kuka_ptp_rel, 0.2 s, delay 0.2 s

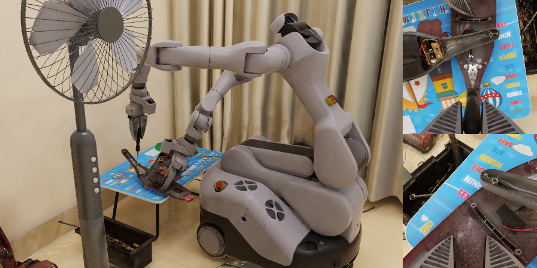R joints 24 12 -119 -71 126 -16 -44, 432 265 23, 36 30 -88, 65 -76 0, 38. L joints -45 42 103 -66 39 -67 -41, 598 241 210, 15 -6 -99, 13 99 -4, 25. Camera -689 1515 875, 56 -76 -34, -81 -59 0

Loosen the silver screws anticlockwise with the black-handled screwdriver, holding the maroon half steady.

R: GRIP(39.6)
L: PTP_REL {A1 0.24, A2 -0.26, A3 -0.05, A4 0.40, A5 0.67, A6 0.03, A7 0.62}
L: GRIP(0.0)
